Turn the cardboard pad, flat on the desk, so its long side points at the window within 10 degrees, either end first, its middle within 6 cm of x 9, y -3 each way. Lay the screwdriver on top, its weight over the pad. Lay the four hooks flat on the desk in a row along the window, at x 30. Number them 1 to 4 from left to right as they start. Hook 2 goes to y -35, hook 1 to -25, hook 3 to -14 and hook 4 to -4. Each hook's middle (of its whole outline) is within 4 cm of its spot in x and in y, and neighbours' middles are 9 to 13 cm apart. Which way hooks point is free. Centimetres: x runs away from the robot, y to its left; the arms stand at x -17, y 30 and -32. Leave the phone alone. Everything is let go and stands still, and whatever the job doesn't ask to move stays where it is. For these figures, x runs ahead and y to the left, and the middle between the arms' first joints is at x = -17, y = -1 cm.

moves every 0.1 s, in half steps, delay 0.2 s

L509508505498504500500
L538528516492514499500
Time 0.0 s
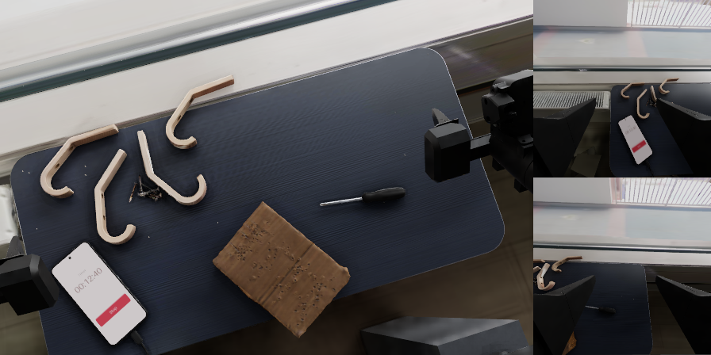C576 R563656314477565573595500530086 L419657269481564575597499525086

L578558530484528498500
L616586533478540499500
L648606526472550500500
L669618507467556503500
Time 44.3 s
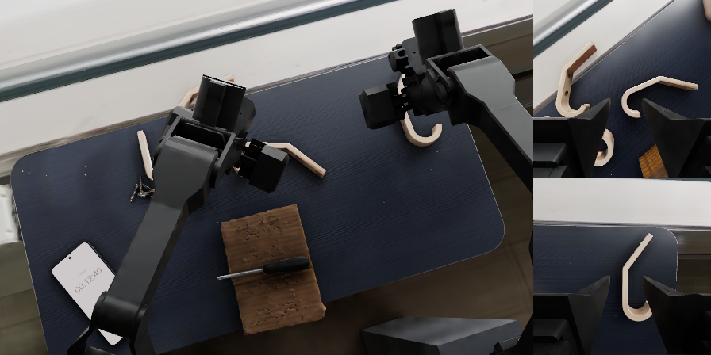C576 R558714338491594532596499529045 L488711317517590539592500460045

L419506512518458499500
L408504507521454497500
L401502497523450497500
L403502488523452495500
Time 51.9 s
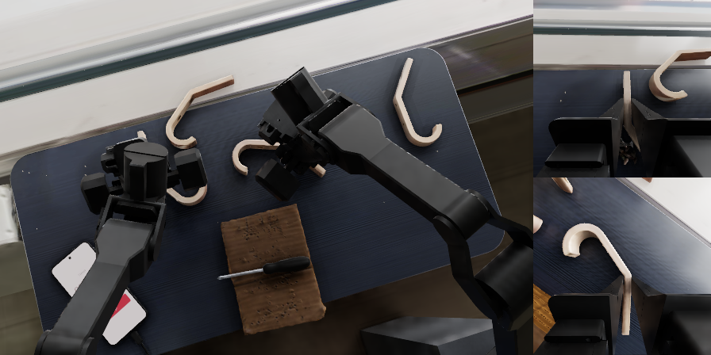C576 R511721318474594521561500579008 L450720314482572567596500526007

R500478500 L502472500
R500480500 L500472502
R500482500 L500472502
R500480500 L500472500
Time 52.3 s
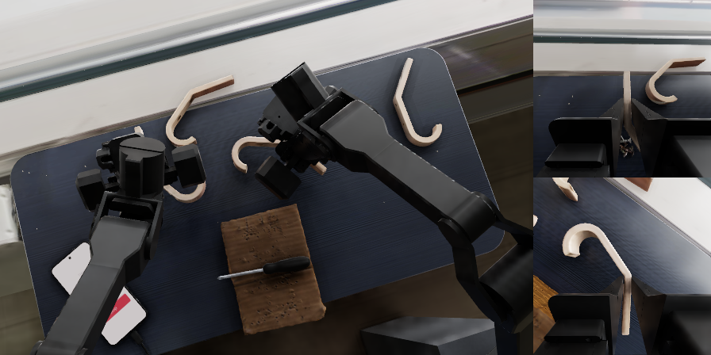C576 R511718318474594521561500579008 L450716314482572567596500526007

R500486500 L500482500
R500494500 L500492502
hold
hold
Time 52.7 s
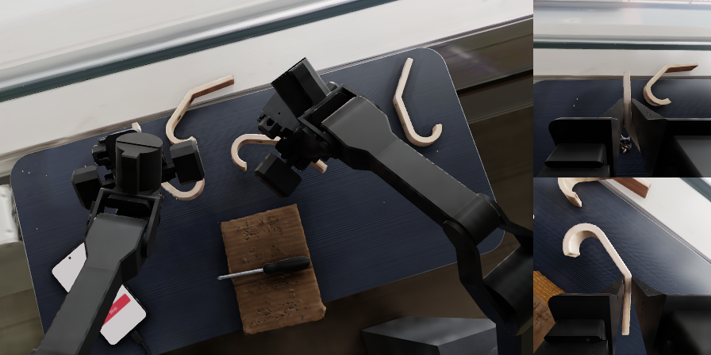C576 R511715318474594521561500579008 L450712314482572567596500526007

hold
R520500513500508500492
R570502543500528500492
R631504572500552500492
R668508580500564500492
R661508562500560500492
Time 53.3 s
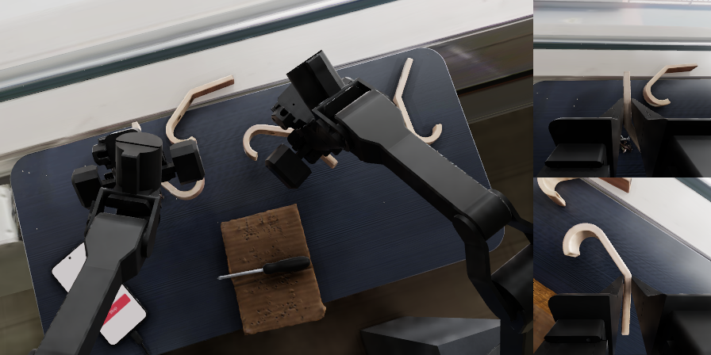C576 R520715323477594524571500571008 L450712314482572567596500526007

R612504537500542500492
R547500513500518502492
R508500501
hold
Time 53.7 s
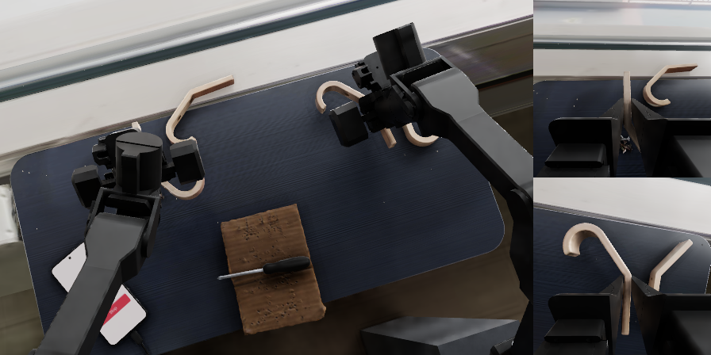C576 R547717334487594530591499541008 L450712314482572567596500526007

hold
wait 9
R500510500
R500520500
R500524502
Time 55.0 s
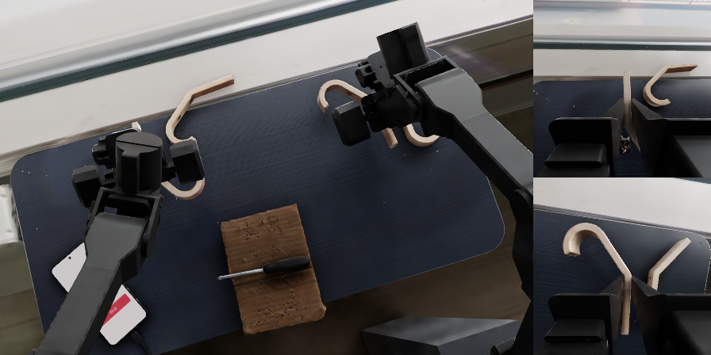C576 R547717334487594531591500541008 L450712314482572567596500526007

R500526500
R500514500
R500510500500500498492
R500510502
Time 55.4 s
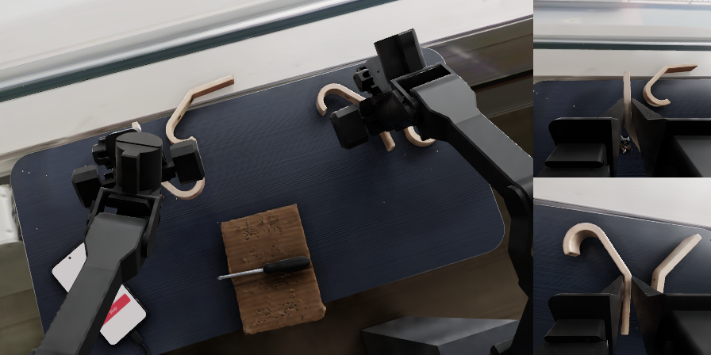C576 R547722334487594530591500541007 L450712314482572567596500526007

R500510500500500498519
R500504500500500500519
R500500500500500500517
hold
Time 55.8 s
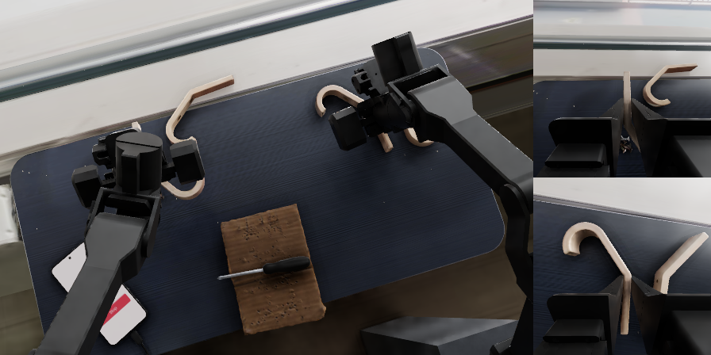C576 R547723334487594531591499541028 L450712314482572567596500526007

R500494500
R500486500
R500478500
R500476500
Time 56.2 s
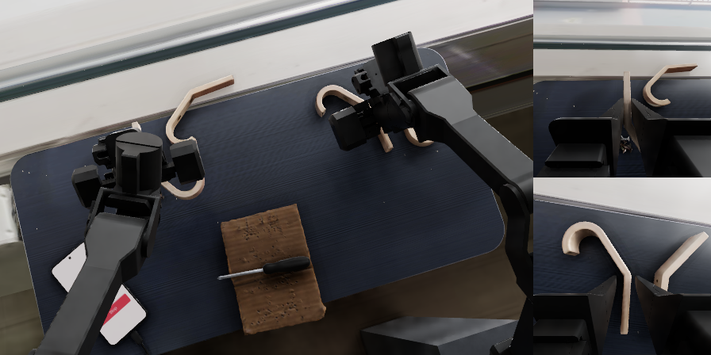C576 R547722334487594531591499541027 L450712314482572567596500526007

R502474500500500500518
R500476498500500500518
R500474498500500500508
R500474500
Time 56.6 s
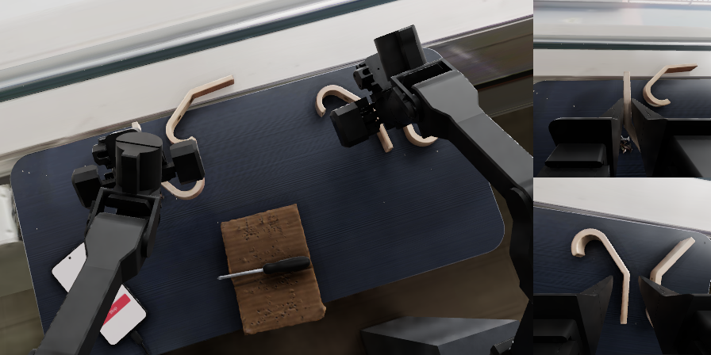C576 R547717334487594531591499541047 L450712314482572567596500526007

R500484500
R500494500
hold
hold
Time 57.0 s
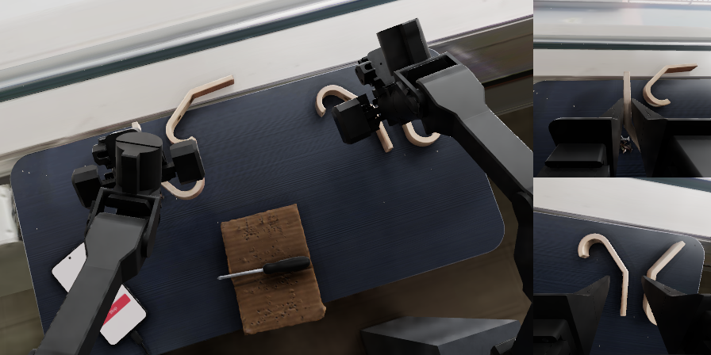C576 R547714334487594531591499541045 L450712314482572567596500526007

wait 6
R522488501502506500500
R581456498508522503500
R643426487513540506500
R674416469517550507500
R656428457518546505500
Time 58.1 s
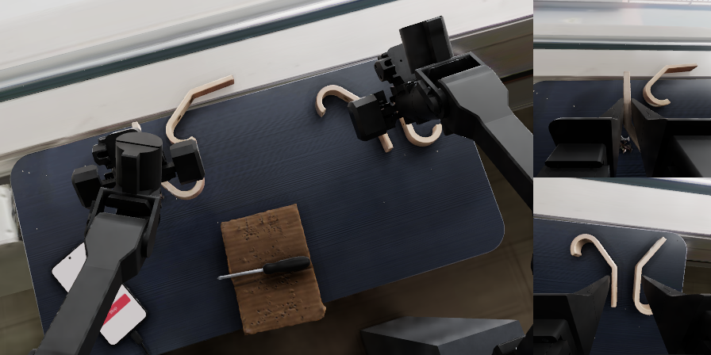C576 R557708334489593535594499533045 L450712314482572567596500526007

R605456463512530502500
R543482482504512501500
R509496497
hold
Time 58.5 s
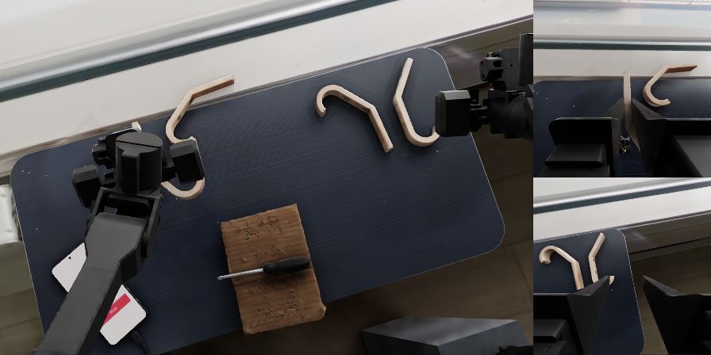C576 R584695328498589546600500506045 L450712314482572567596500526007

hold
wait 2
L507500505500502500493
L532496519500508500493
L563494538500518500493
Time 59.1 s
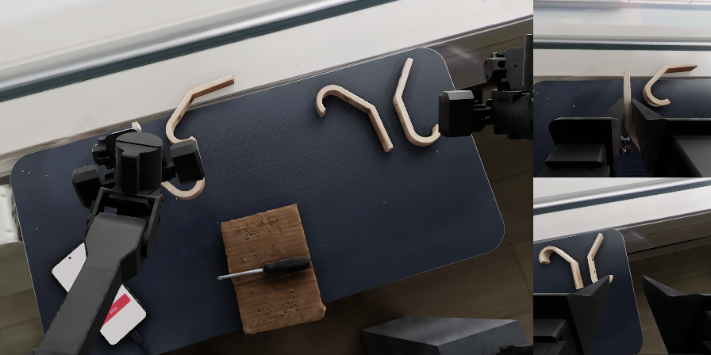C576 R583695328497589546600500506045 L450712315482572567596500526007

L595494553500526500493
L619496556500530500493
L634498552500532500493
L643498546500534500493
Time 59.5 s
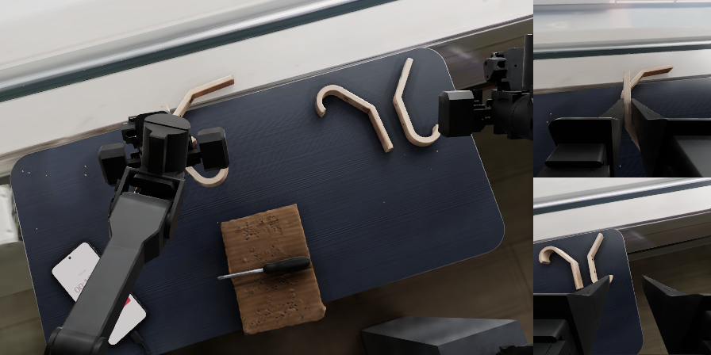C576 R583695328497589546600500506045 L467711324493572569599499511007

L644502536500534500493
L636504522500532502493
L618504511500528502493
L590504503500522500493
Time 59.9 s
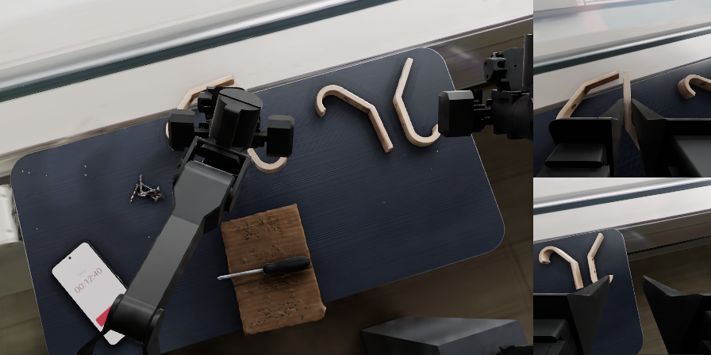C576 R583695328497589546600500506045 L492711331507572569600499491007

L552504502500512500493
L518502501
L504500501
hold
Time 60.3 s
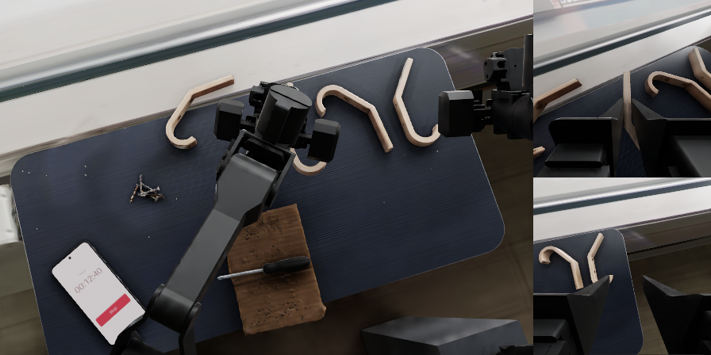C576 R583695328497589546600500506045 L508713332516572567597499478007

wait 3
L500510500
L500518500
L500522500
L500522500
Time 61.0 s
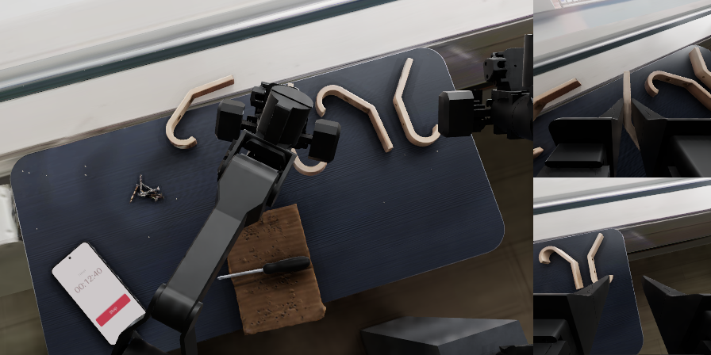C576 R583695328497589546600500506045 L508714332516572567598500478007

L500520502
L500520502
L500522502
L500522500
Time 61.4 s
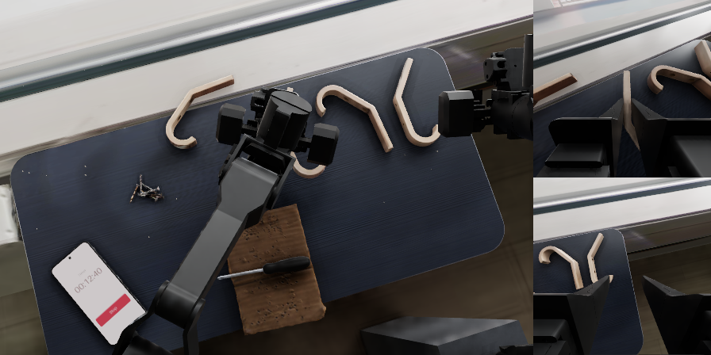C576 R583695328497589546600500506045 L508719332516572567598500478007

L498516500
L500516500
L500508500500502500520
L500502500500502498520
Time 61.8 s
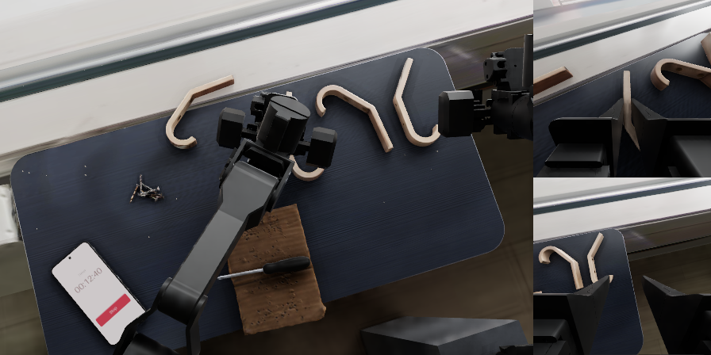C576 R583695328497589546600500506045 L508723332516572567598500478007

L502498500500500498518
hold
L502490500
L502484500
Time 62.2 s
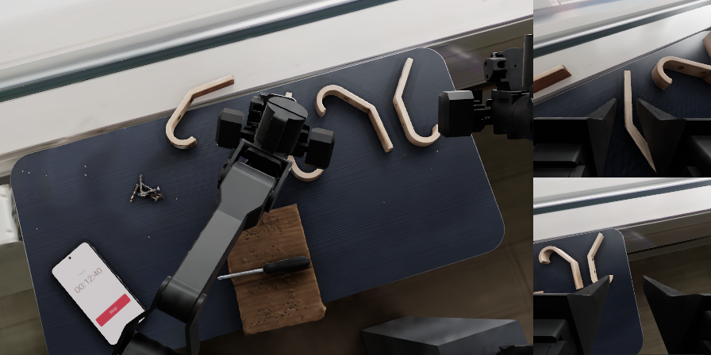C576 R583695328497589546600500506045 L508723332516572567597499478027

L500478500
L500474500
L500474500500500500518
L500474500500500500518
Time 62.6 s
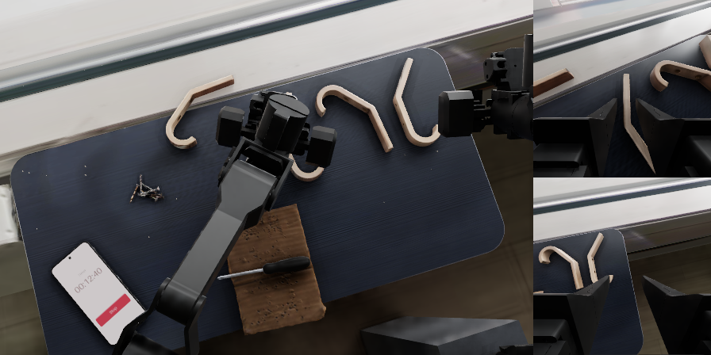C576 R583695328497589546600500506045 L508720332516572567597499477027

L500474498500500500509
L500472500
L500482500
L498492500
